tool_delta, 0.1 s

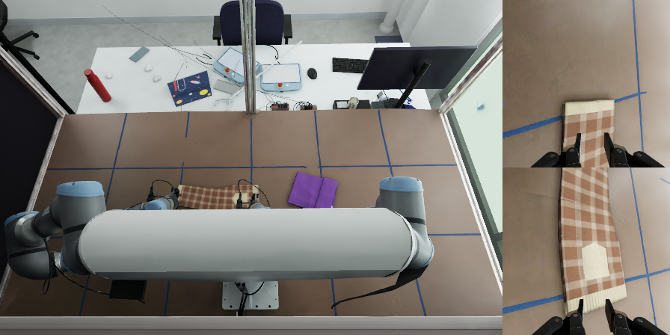R -22 1468 512, -14 86 49, 11 -47 87, 35. L -410 1470 547, 6 87 49, 11 -49 86, 35. Camera 1544, -2 90 44, 100 2 0

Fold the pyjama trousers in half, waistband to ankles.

R499501491500500500501 L500500491500500500499
